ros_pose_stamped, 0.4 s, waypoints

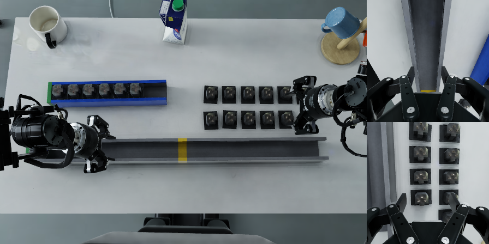R 372 -297 85, 13 25 -96, 99 -2 13, 78. L 274 181 77, 0 -31 -95, 100 -2 0, 55. Camera 149 -1 904, 23 -1 -97, -1 -100 1
right_pose: {position: {x: 0.3725, y: -0.2969, z: 0.0854}, orientation: {x: -0.701, y: -0.699, z: -0.136, w: 0.044}}
right_gripper: {position: 0.0778}
left_pose: {position: {x: 0.2736, y: 0.1811, z: 0.0769}, orientation: {x: 0.704, y: 0.693, z: -0.112, w: 0.112}}
left_gripper: {position: 0.0550}

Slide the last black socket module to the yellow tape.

right_pose: {position: {x: 0.2928, y: -0.1607, z: 0.0856}, orientation: {x: -0.705, y: -0.697, z: -0.093, w: 0.088}}
right_gripper: {position: 0.0784}
left_pose: {position: {x: 0.2745, y: 0.3190, z: 0.0770}, orientation: {x: 0.701, y: 0.696, z: -0.112, w: 0.113}}
left_gripper: {position: 0.0459}
